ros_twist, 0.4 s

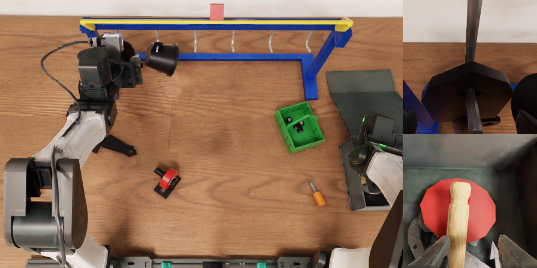R 225 -441 72, -3 -69 -72, -100 -2 6, 40. L 509 230 162, 87 -8 -48, -6 -100 7, 78. Camera 42 35 898, 34 -1 -94, 0 -100 0

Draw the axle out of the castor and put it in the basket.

right_twist: {linear: {x: -0.014, y: 0.139, z: 0.117}, angular: {x: 0.05, y: -0.07, z: 0.66}}
right_gripper: {position: 0.096}
left_twist: {linear: {x: -0.047, y: 0.006, z: 0.029}, angular: {x: 0.00, y: 0.00, z: 0.00}}
left_gripper: {position: 0.078}
